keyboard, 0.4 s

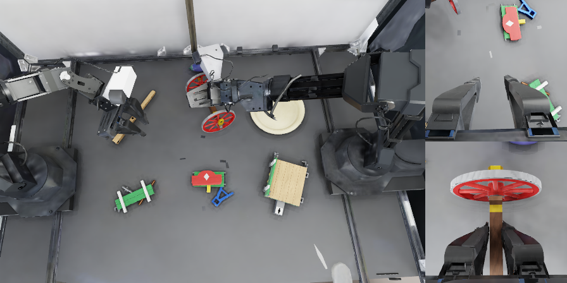R -21 723 377, -27 87 41, 93 12 35, 14. L -179 632 243, 60 77 -22, -12 -19 -97, 29. Camera 810, -1 95 31, 100 1 0

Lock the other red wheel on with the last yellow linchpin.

R> f5 w19 i5 e15 l2 x14
